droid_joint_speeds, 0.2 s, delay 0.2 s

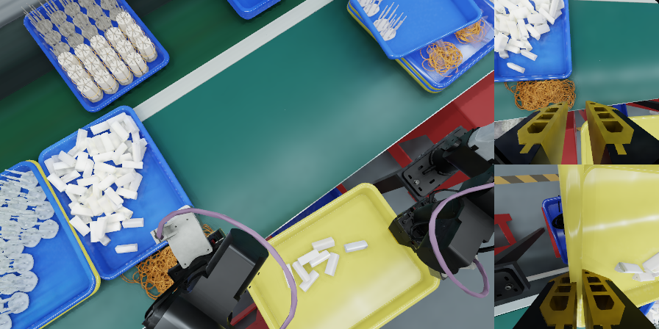R joints 102 69 44 -52 2 -73, -42 -180 77, -1 22 -97, 9 97 22, 4. L joints -70 79 66 -58 -21 -64, 158 144 158, 44 -15 -88, -7 -99 14, 25. Camera 124 85 744, 18 -14 -97, -58 -81 1

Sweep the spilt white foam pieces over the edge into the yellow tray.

[-0.39, -0.17, -0.13, -0.11, 0.08, 0.32, 1.00, 0.00, 0.00, 0.00, 0.00, 0.00, 0.00, 0.74]
